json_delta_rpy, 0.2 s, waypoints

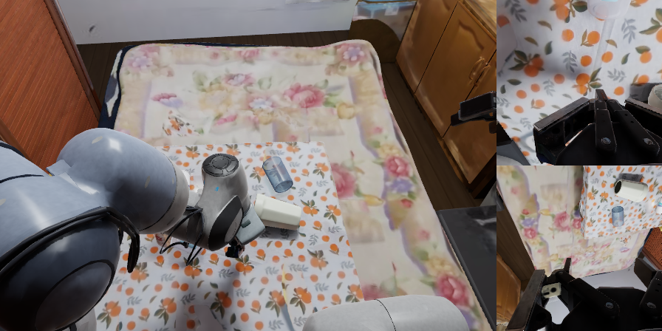R 325 -494 458, 46 24 -85, 2 96 29, 88. L 302 -45 74, -2 -9 -100, 96 -27 0, 1. Camera -127 -25 958, 62 -6 -78, -10 -100 0

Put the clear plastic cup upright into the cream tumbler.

{"right": {"position": {"x": 0.0, "y": 0.1, "z": 0.0}, "rotation": {"roll": 0.1, "pitch": 0.0, "yaw": 0.1}}, "left": {"position": {"x": 15.3, "y": 23.2, "z": 17.1}, "rotation": {"roll": 3.6, "pitch": -1.7, "yaw": -0.2}, "grip": 0.46}}
